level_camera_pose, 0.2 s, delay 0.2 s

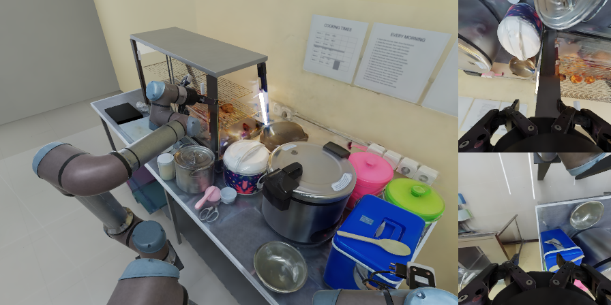R 391 620 181, 42 87 26, -55 2 83, 88. L -86 538 1062, 67 43 61, -71 12 70, 87. Camera 1062, 0 63 78, 100 0 0
R598655295542587526445502583088 L479635516567543561429512570087

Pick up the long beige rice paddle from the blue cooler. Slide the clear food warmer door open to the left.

L454631533563525573424501565087
